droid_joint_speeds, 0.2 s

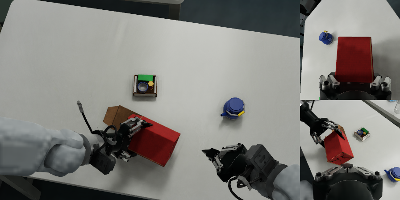R joints 6 2 -46 130 72 -40 -15, 399 -162 185, 41 54 -73, 80 -60 0, 0. L joints -53 -63 122 -114 -42 6 -11, 462 -14 70, 37 -59 -72, -73 30 -62, 79. Camera 104 -50 1204, 38 3 -92, 7 -100 0

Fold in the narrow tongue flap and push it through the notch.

[0.00, 0.00, 0.00, 0.00, 0.00, 0.00, 0.00, 1.00, 0.02, 0.02, 0.12, 0.07, 0.78, -0.09, -0.20, 0.24]
